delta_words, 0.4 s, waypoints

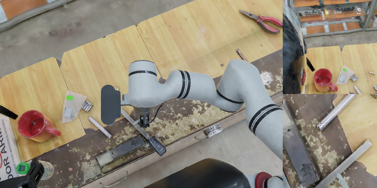R 8 850 191, 1 100 0, -6 0 100, 20. L -216 498 13, -17 82 54, 95 -1 31, 63. Camera 911, 0 95 30, 100 0 0

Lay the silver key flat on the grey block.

R left 37 near 58 cw 5 close 11
